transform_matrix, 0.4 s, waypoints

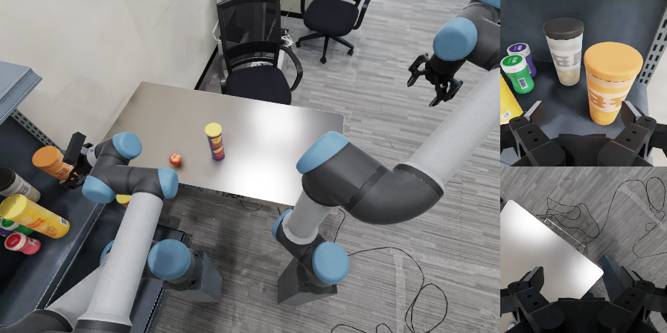R 452 -512 514, 0 0 -100, -88 -47 0, 85. L 242 584 363, -2 86 -51, 100 2 0, 85. Camera -160 -2 1124, 49 1 -87, 2 -100 0
right matrix: 0.472 -0.882 -0.001 0.452 -0.882 -0.472 0.001 -0.512 -0.001 0.001 -1.000 0.514; gripper: 0.085
left matrix: -0.006 1.000 -0.018 0.242 0.507 0.018 0.862 0.584 0.862 -0.004 -0.507 0.363; gripper: 0.085

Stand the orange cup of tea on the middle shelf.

left matrix: 0.018 0.999 0.033 0.281 0.485 -0.038 0.874 0.631 0.874 0.000 -0.485 0.332
